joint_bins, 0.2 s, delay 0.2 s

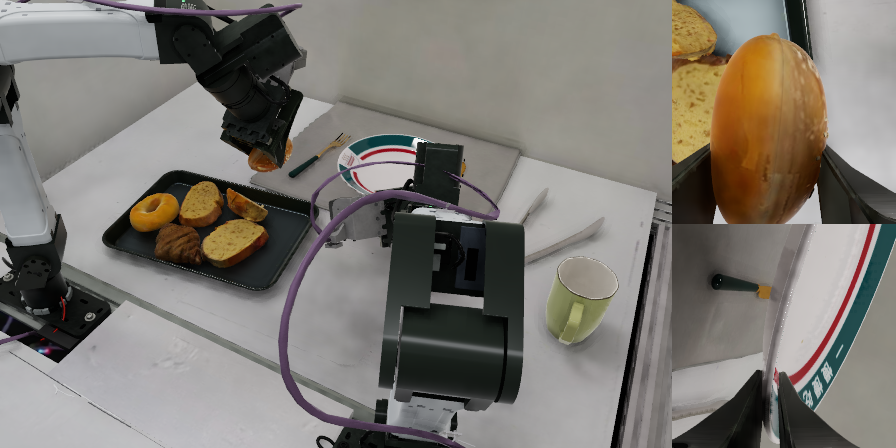R joints 20 69 34 4 -19 -102, 345 -158 155, 64 57 -51, 38 34 86, 6. L joints -51 92 90 -59 -26 -41, 281 60 217, 61 -2 -80, -3 -100 1, 40. Camera -313 -374 709, 66 35 -66, 47 -88 0

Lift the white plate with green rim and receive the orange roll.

128 128 128 126 129 129 0 130 137 138 135 137 145 86
